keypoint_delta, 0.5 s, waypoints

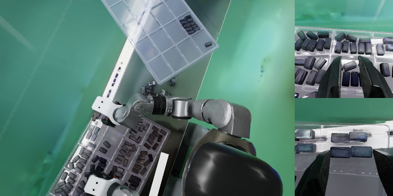R -149 836 125, -54 82 19, 42 7 91, 53. L -187 786 -82, -76 54 35, 41 -1 91, 20. Camera 881, 0 98 22, 100 0 0

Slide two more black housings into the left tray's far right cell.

R498515503504501508500499497 L500500500498500496502500504
